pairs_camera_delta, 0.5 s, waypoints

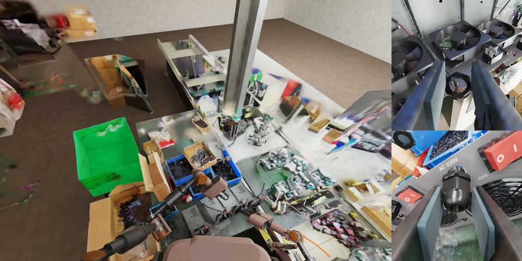R 293 493 1146, -69 -14 71, 70 11 70, 23. L 184 413 1164, 63 63 46, 75 -65 -14, 20. Camera 1315, 0 -70 -71

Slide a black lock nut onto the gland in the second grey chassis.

R: position x=+0 y=+0 z=+0 grip=-10 | L: position x=+65 y=+30 z=+24 rotation rx=-8.5 ry=+4.5 rz=-3.7 grip=-4
